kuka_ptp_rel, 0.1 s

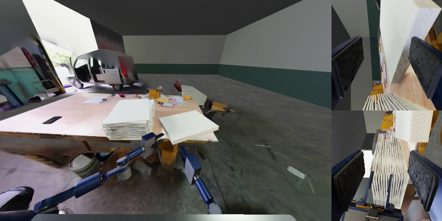R joints -108 86 63 -104 64 -10 21, 535 -108 104, 95 31 0, 0 0 -100, 46. L joints -107 -78 150 -91 39 19 29, 637 29 120, 74 -65 -18, -13 12 -98, 47. Torso joints 554. Base. Camera 109 -1 640, 88 0 -47, 0 -100 0

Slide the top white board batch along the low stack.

L: GRIP(46.2)
SET_base({forward 2.4, left -4.1, turn_left 0.00})
